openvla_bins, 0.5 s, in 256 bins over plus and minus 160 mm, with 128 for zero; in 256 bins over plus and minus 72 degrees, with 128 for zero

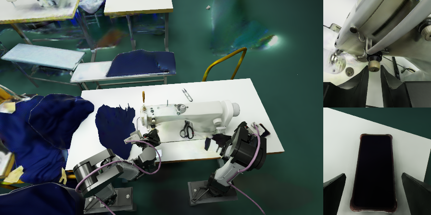R 492 151 941, 85 -31 42, 50 73 -47, 87. L -44 122 897, -6 -80 59, 74 -43 -51, 18. Camera 949, -2 -54 -84

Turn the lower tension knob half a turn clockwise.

99 120 102 110 116 102 255 128 128 128 121 46 188 10
